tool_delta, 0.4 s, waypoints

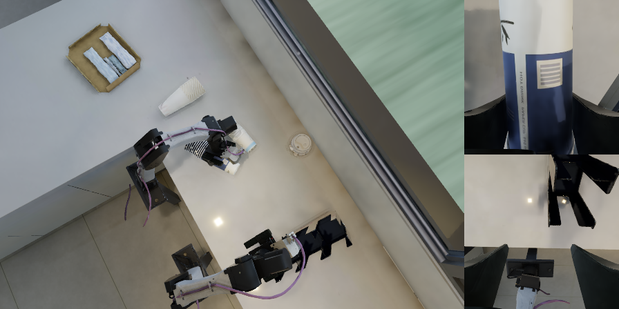R 111 1121 -78, 40 88 25, 52 0 -86, 87. L -67 1362 304, 22 86 -45, -53 -29 -80, 71. Camera 1438, 0 97 23, 100 0 0

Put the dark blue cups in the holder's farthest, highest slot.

R500500500 L546520476481533447459
